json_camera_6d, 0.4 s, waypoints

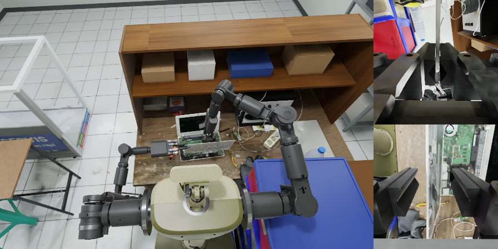R 112 67 1226, -7 56 82, -12 -83 55, 39. L -12 130 1282, 99 -9 4, -10 -92 38, 4. Camera 1349, -2 -56 -83
{"right": {"position": [0.112, 0.067, 1.226], "rotation": [-0.990, 0.059, -0.130, -0.121, -0.825, 0.552], "gripper": 0.039}, "left": {"position": [-0.012, 0.130, 1.282], "rotation": [-0.004, 0.382, 0.924, -0.104, -0.919, 0.380], "gripper": 0.004}}

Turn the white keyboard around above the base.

{"right": {"position": [0.110, 0.081, 1.247], "rotation": [-0.992, 0.111, -0.056, -0.124, -0.829, 0.546], "gripper": 0.029}, "left": {"position": [-0.012, 0.124, 1.283], "rotation": [0.054, 0.564, 0.824, -0.115, -0.817, 0.566], "gripper": 0.000}}
